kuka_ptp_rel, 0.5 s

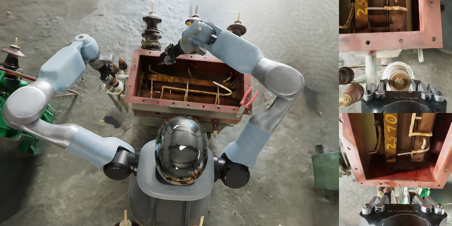R joints -113 -69 87 83 -89 25 46, 507 112 807, 1 64 -77, -100 2 0, 32. L joints 87 39 -46 -95 -44 7 68, 432 359 692, -2 -14 -99, -100 8 1, 49. Camera -42 33 1701, 30 1 -95, 7 -100 2

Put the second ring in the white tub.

R: GRIP(32.4)
L: PTP_REL {A1 1.01, A2 -0.10, A3 0.06, A4 -0.13, A5 0.20, A6 -0.08, A7 -1.07}
L: GRIP(7.0)
